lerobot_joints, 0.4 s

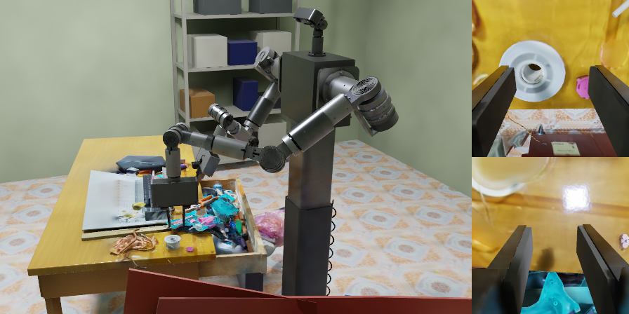R joints 128 -98 -118 -92 -7 111 29, 459 -145 57, 41 -13 -90, -9 -99 10, 24. L joints -143 -98 129 -51 -27 99 66, 632 238 85, -1 0 -100, -98 19 1, 40. Camera 935 1682 855, -32 -88 -34, -94 34 0
{"right_j1.pos": 127.9, "right_j2.pos": -97.8, "right_j3.pos": -118.1, "right_j4.pos": -92.3, "right_j5.pos": -7.3, "right_j6.pos": 111.0, "right_j7.pos": 29.0, "right_grip.pos": 30, "left_j1.pos": -143.4, "left_j2.pos": -97.9, "left_j3.pos": 129.4, "left_j4.pos": -51.2, "left_j5.pos": -27.1, "left_j6.pos": 99.0, "left_j7.pos": 65.8, "left_grip.pos": 49}

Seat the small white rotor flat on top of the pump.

{"right_j1.pos": 131.9, "right_j2.pos": -91.1, "right_j3.pos": -104.0, "right_j4.pos": -83.2, "right_j5.pos": 7.8, "right_j6.pos": 119.4, "right_j7.pos": 23.9, "right_grip.pos": 30, "left_j1.pos": -143.4, "left_j2.pos": -97.8, "left_j3.pos": 129.7, "left_j4.pos": -51.6, "left_j5.pos": -26.7, "left_j6.pos": 99.0, "left_j7.pos": 65.6, "left_grip.pos": 50}
